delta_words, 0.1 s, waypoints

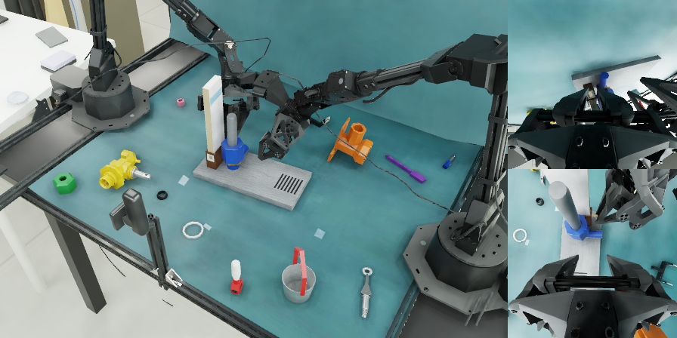R 29 715 843, -54 81 22, 38 0 92, 64. L -61 739 904, 3 83 -56, 86 -31 -41, 19. Camera 796, 0 69 73, 100 0 0

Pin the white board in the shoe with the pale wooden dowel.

R right 0 tipaway 0 open 1 L left 14 down 13 near 3 tipaway 1 tipleft 2
